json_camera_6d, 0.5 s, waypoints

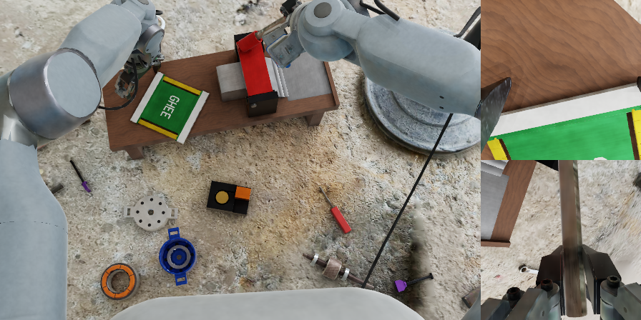R 104 -302 1005, -10 -35 93, -58 -74 -34, 15. L -237 -180 1150, -13 25 96, 63 -72 27, 92. Camera 1197, 0 -29 -96
{"right": {"position": [0.104, -0.302, 1.005], "rotation": [-0.806, 0.579, 0.127, -0.583, -0.737, -0.343], "gripper": 0.015}, "left": {"position": [-0.237, -0.180, 1.150], "rotation": [-0.763, -0.643, 0.065, 0.634, -0.725, 0.270], "gripper": 0.092}}

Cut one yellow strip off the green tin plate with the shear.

{"right": {"position": [0.104, -0.302, 1.005], "rotation": [-0.806, 0.579, 0.126, -0.583, -0.737, -0.342], "gripper": 0.000}, "left": {"position": [-0.195, -0.169, 1.150], "rotation": [-0.508, -0.848, 0.149, 0.857, -0.480, 0.188], "gripper": 0.091}}
